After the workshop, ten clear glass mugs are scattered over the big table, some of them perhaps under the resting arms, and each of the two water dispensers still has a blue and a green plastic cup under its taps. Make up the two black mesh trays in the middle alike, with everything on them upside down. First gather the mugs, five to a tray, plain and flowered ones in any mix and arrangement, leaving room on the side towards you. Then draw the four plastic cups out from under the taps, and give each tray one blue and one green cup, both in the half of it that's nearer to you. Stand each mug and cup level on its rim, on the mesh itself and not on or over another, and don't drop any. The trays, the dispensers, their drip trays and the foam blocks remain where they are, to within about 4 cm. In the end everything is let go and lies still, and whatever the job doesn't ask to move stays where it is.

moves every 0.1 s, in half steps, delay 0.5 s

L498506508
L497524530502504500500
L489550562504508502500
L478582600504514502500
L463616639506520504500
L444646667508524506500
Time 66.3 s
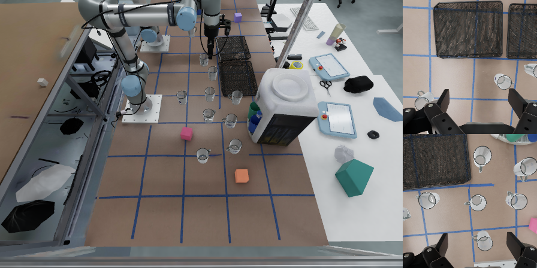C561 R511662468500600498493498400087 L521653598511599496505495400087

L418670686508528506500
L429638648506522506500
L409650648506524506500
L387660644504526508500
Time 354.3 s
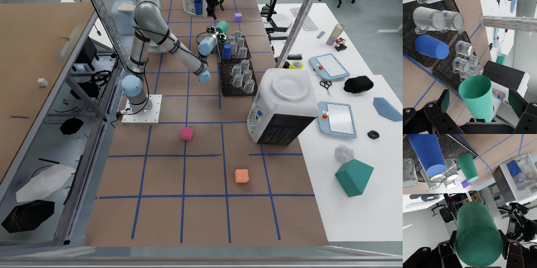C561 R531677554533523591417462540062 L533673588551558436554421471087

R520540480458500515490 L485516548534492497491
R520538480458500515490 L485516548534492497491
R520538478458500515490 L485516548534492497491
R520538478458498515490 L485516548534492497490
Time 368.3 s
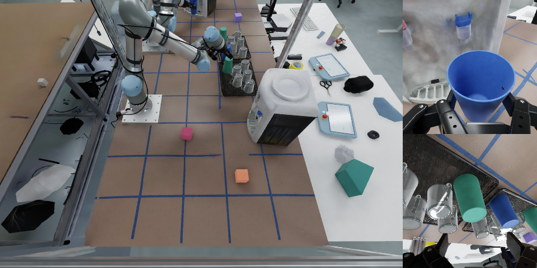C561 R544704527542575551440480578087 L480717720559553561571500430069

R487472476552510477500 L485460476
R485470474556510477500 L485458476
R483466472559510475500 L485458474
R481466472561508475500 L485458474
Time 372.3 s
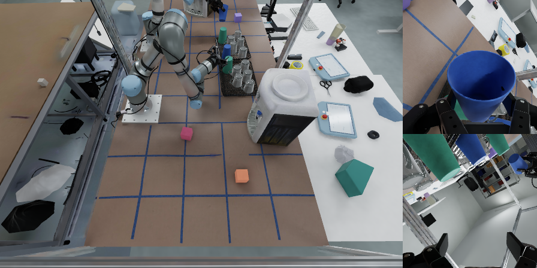C561 R539690517564500577436445554087 L546698645573563474534433434069

L524488243465528535490
L508486202463530543490
L503488254471526537490
L484486226471528543490
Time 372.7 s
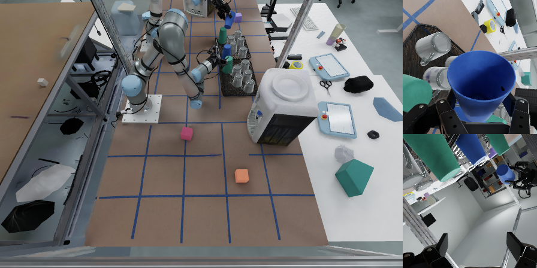C561 R539690517564500577436445554087 L556696616562564454535425443069

L468486223473528545490
L469490283479522534490
L459488281481520536490
L452490299485518534490
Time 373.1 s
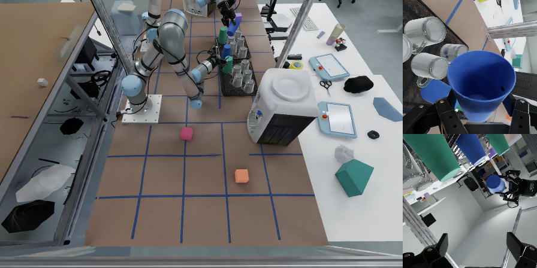C561 R539690517564500577436445554087 L560695586547563438539423450069

L452490319489518532490
L457492355491514524490
L470496403494510516490
L483498442496506510490
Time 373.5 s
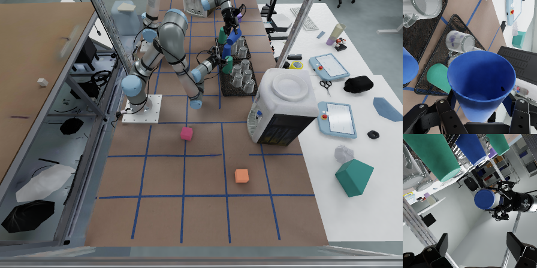C561 R539690517564500577436445554087 L557693555529562427547425454069

L491500470498502506490
L498502486
L500502494
L500502498
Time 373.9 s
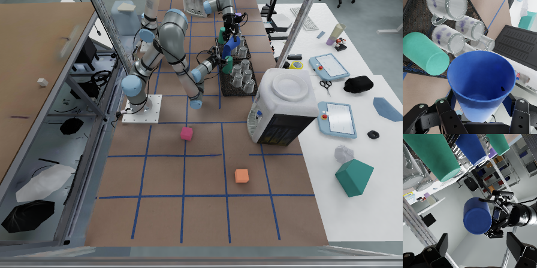C561 R539690517564500577436445554087 L552692534515561422553429455069

L502502498
hold
hold
R510498508 L492500492
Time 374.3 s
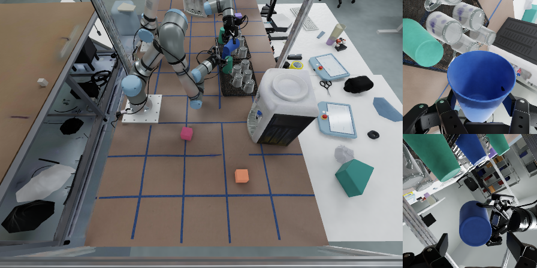C561 R539690517564500577436445554087 L550691528512561421555430454069

R518498516 L484500482
R527498523 L477500474
R527498525 L475500475
R522500522 L480498478
R518500518 L484498484
R512500512 L488498490
R506500508 L492498494
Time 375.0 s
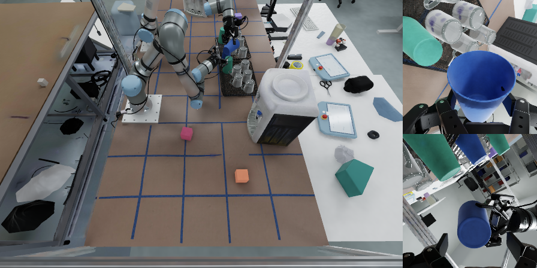C561 R540690518564500577436445554087 L549692527512560421555430455069

R504500504500500500460 L496496498
R502500502500500500460 L498496498
R500500502500500500460 L498496500
hold
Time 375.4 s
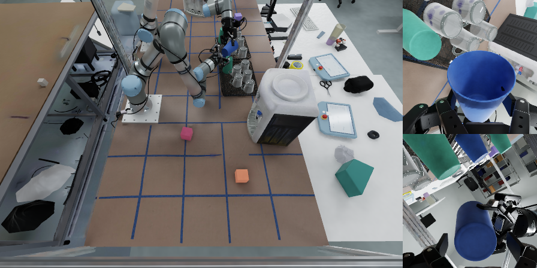C561 R542690520564500577436445554087 L547692524512560421555430455069

R500502500500500500460
R496500504500498498460
R496500502500498500460 L498500500500502500518
R498500502500498500460 L498498500500502500518
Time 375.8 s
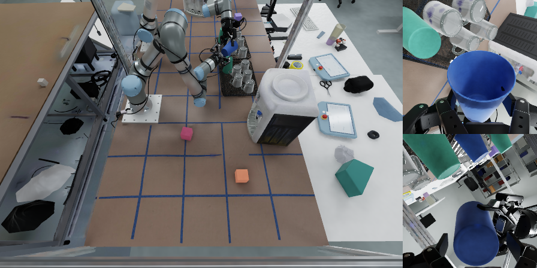C561 R543690521564500577436445554081 L547692524512560421555430455069

L504496510500502500518
L510496520500500500518
R492500490 L519494530500500500515
R486500480 L525492537
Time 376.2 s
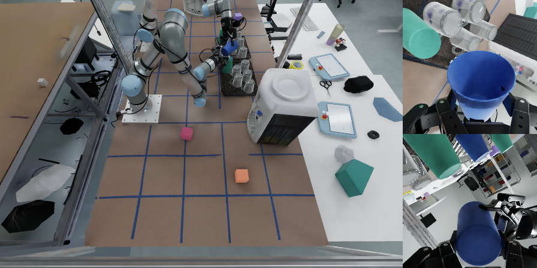C561 R543690521564500577436445554061 L547692524512561422555430454069

R477500472 L525490539
R475498465496502500490 L527490541
R475500461494502502490 L525490543
R477500458492502504490 L525490543
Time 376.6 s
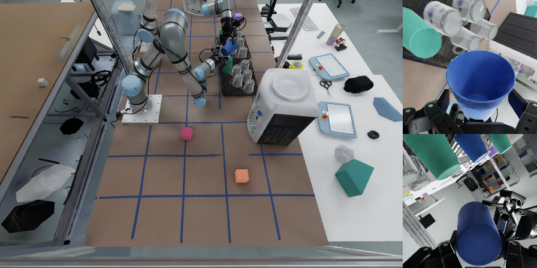C561 R543690521564500577435445553061 L546692525512561421555430454087

R487506458484500512490 L517490546
R495510456476500519490 L507490546
R505514456469500527490 L497490546
R511518456463500531490 L489490544
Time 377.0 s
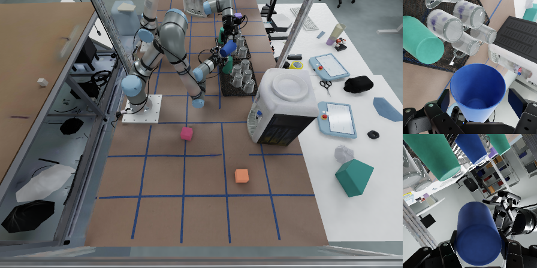C561 R541690518564500577436445553061 L549691529512561421555430454087

R513520456461500533490 L481492542
R513522456459500535490 L477492543
R513524456457500535490 L475492543
R513524456457500535490 L473492543
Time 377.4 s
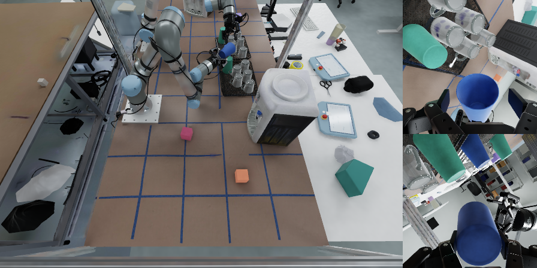C561 R539691514564508577438446557061 L551690534512561421555430454087

R513524456457500535490 L473494541
R513522456457500535490 L473494541
R513520458457500537490 L473494541
R513520456457500537490 L473494541
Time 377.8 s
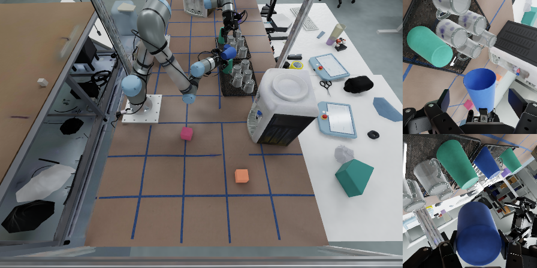C561 R541693508561528574445448565061 L549688539512561421555430454087

R513518456457500537490 L473492541
R513518456457500535490 L473492541
R513518456457498535490 L473492541
R515516456457498535490 L473494541
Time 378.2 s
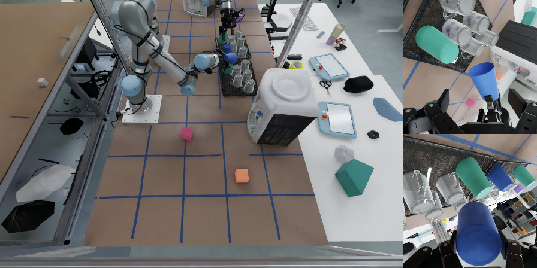C561 R543696503556550567453453575061 L546687544512561421555430454087

R515516456457498535490 L473494541
R515516456457500535490 L473494541
R515518456457500535490 L473494541
R515520454457500535490 L473492541
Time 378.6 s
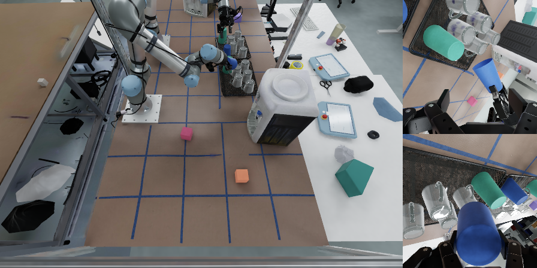C561 R545699498547569556460460582061 L542686548512561422555430454087

R515522456457500535490 L473492541
R515522456457500535490 L473492541
R515524458459500533490 L473494541
R515526458461500533490 L473494541
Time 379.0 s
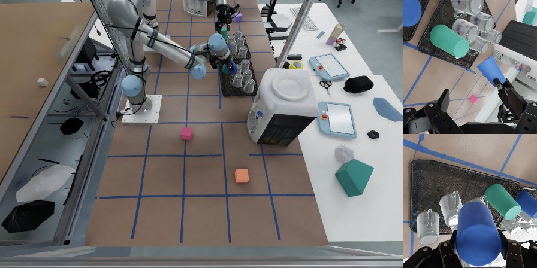C561 R547701493535583542465470589061 L539686553512561422555430454087

R513528460463500531490 L477494537
R513532462465500529490 L479494532
R511534464467500527490 L483496528
R509538472474500521490 L488498520
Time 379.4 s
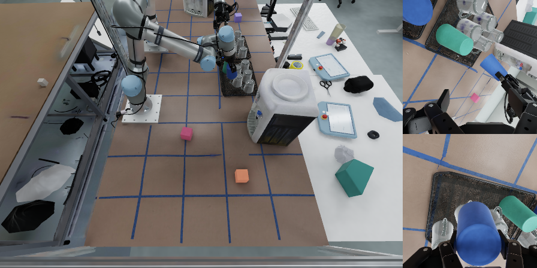C561 R549704488522594527468481593061 L535685558512561422555430454087

R508542480480500514490 L492500514
R506544486486500510490 L496500508
R504546490490500508490 L498500504
R504546492494500506490
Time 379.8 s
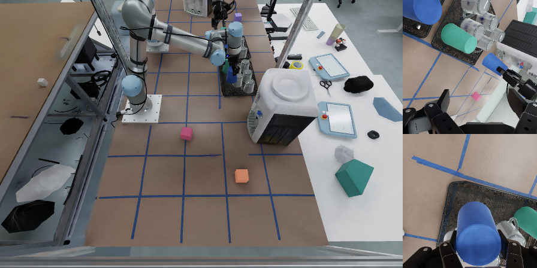C561 R551707483509599511470492595061 L532684562512561421555430454087

R502548494
R502548496
R502550498
R500552498
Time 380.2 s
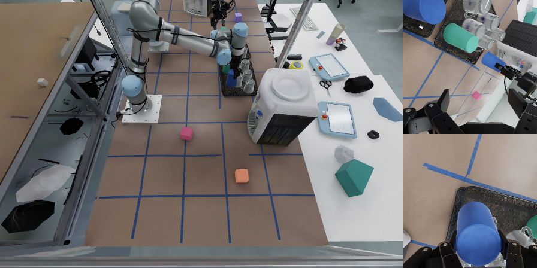C561 R552712480502600502470499595061 L531683564512561421555430454087

R498552498
R498552498
R498548498
R500542498
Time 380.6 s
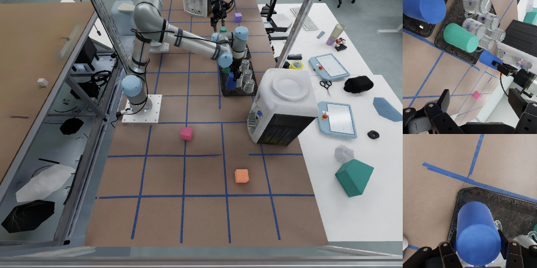C561 R552717480500600500470500595061 L531683564512561421555430454087

R500534498
R500526498498500500514
R500518498498500500513
R498512498498500500513
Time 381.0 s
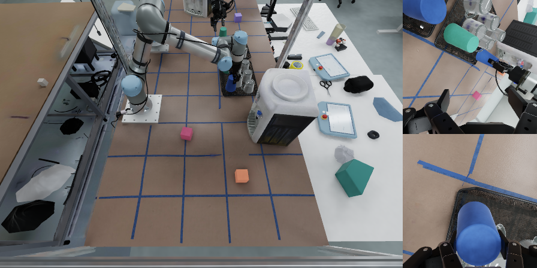C561 R552723480500600500470500595061 L531683564512561421555430454087

R498510498500500500513
R498494498500500500513
R498482498
R500472498
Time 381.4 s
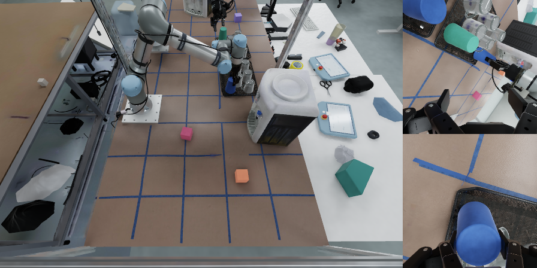C561 R552727480500600500470500595061 L531683564512561421555430454087

R500464498
R502460498
R502462498
R502464498
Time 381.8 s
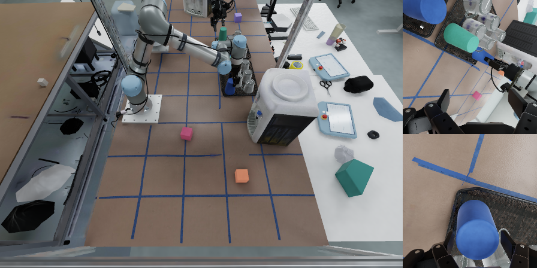C561 R552728480500600500470500595073 L531683564512561421555430454087

R502468498
R502470498
R500476498
R500478498500500500514
